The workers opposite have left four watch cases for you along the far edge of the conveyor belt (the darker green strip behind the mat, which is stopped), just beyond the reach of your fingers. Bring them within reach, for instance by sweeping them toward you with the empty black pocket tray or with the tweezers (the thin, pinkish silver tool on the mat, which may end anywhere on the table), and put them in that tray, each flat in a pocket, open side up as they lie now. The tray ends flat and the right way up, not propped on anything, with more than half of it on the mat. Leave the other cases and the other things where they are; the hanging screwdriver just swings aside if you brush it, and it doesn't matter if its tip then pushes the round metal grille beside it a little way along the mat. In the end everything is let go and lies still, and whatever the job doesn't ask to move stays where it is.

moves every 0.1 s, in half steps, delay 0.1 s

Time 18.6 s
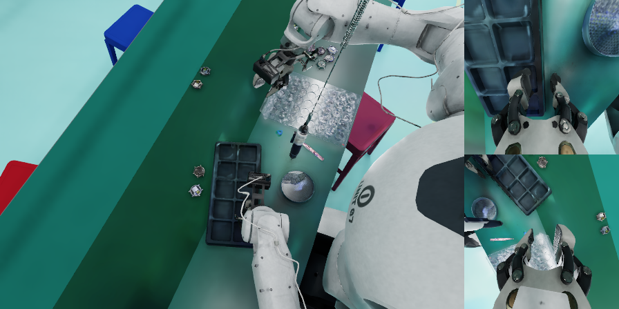C566 R517696384456581462430495571041e619631384 L514734305502592540599502490035e524668203

R512544476506480490500 L482450509
R508538477504480491500 L464464517503500501520
R506546469505476493500e461478516 L445470520500500500520
R508542473505478493500 L443470521500498500512
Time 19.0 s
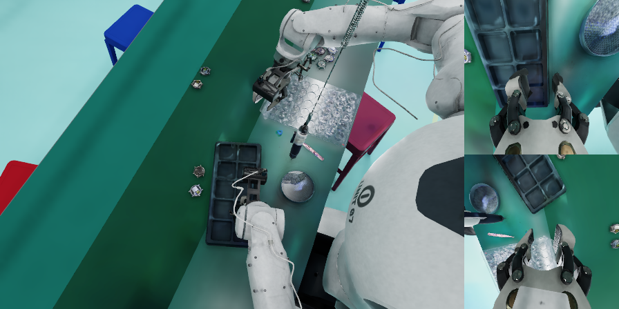C566 R519706377468586459418497557041e613626388 L508726307502592540599502490053e521667205

R504536473503480494500 L441476522
R503538467503478494500 L435482523
R504540464503478494500 L429482524
R501536463504478495500 L432482525
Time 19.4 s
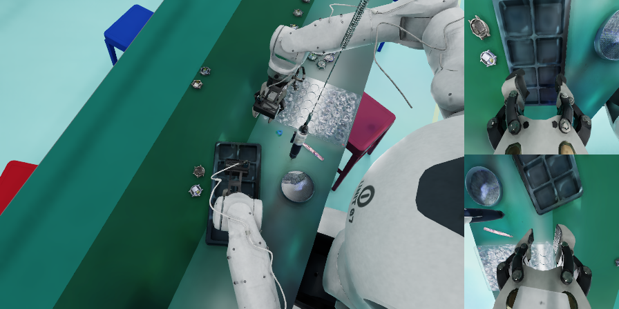C566 R519714371478588458410499544041e605625389 L496722311503592540600501490054e515664211

R501536459503476496500 L430482526502498499500
R500534457503476496500 L432482525
R499534460504478498500 L432480525
R497532456502478499500 L433480527
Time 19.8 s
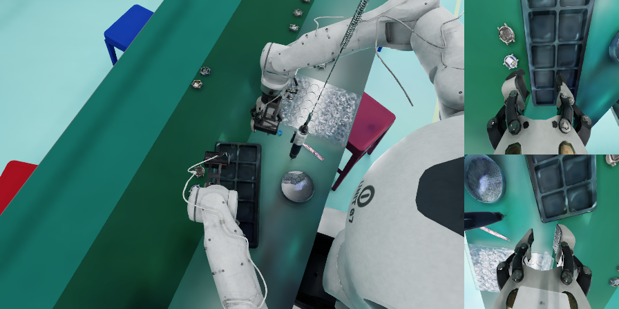C566 R519721363487590459404499527041e597627389 L483719316503592540600501491054e509661217

R500532457501478497500 L436482525
R501520472501486497500 L458488515502498499500
R502514478501490497500 L466488513
R503516480502490499500e475490500 L469490514
